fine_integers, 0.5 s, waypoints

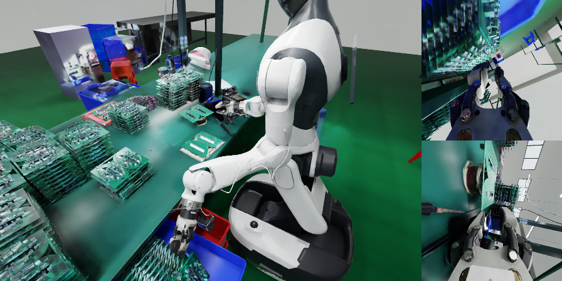R 407 -95 96, 95 21 -24, 24 5 97, 31. L 128 658 -14, -18 75 -63, -87 18 46, 11. Camera -118 861 703, 40 -67 -62, -86 -51 0
40695,-9499,9623,12569,15672,12289,3118,12758,65799,-1411,-14298,21759,11596,1109

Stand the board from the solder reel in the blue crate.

40694,-10510,8014,12583,15725,12396,3200,12846,65923,-1342,-14313,21749,11599,1020
